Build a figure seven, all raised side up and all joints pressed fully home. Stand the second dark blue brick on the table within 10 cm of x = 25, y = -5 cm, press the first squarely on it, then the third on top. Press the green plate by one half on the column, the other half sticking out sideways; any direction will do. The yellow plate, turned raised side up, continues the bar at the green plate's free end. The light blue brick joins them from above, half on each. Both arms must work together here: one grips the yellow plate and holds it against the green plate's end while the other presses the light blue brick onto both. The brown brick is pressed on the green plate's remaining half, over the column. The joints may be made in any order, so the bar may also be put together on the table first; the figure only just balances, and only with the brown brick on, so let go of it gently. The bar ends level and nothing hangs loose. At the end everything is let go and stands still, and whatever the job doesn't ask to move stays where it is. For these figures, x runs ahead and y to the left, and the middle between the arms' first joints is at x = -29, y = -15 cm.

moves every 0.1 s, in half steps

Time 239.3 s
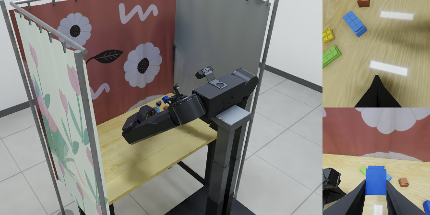C534 R512773673427529561565505575031e614785615 L494804659522580556583514446000e462744561

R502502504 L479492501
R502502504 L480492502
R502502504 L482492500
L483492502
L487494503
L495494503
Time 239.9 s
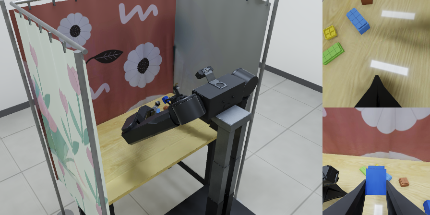C534 R512773673427530561565505576031e615785615 L492804658521580556584514448000e462743560

L497494503
L497496503
L499496502
L499496502
L499496502
R498504496503498500490 L498494499504500495500
R494508492507498501490 L498490496504502493500
R488516480516496506490 L493486486507502482500
R483526467522492505490 L494482479509502474500
R478548451524490502490 L485480472510502469540
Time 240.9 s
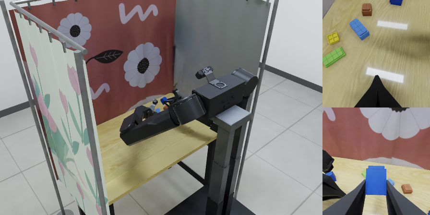C534 R509774669423517562563498578031e615785614 L492798657534572561584506446004e459742556

R474550450530490504490 L487482466511502465540
R471554447529490506490 L485490464509502464540
R471554444529490506490 L485496462508502462529
R471556444529488506490 L481494463508500462515
R465552442528488507490 L480492465509500464506
